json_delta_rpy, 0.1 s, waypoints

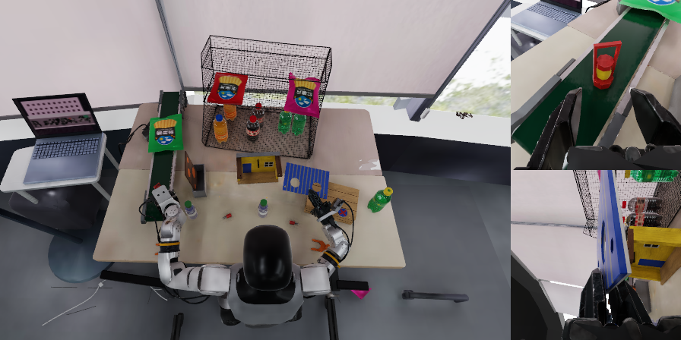R 330 -182 168, 84 48 25, 22 11 -97, 4. L 342 380 111, 72 50 -48, 58 -82 2, 47. Camera -146 44 1126, 51 -2 -86, -1 -100 2

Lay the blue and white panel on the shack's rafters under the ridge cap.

{"right": {"position": {"x": 25.7, "y": 69.2, "z": 6.3}, "rotation": {"roll": -3.1, "pitch": 1.4, "yaw": 6.0}, "grip": 0.00}, "left": {"position": {"x": -0.2, "y": -0.1, "z": 0.0}, "rotation": {"roll": -0.2, "pitch": 0.5, "yaw": -0.1}, "grip": 0.59}}
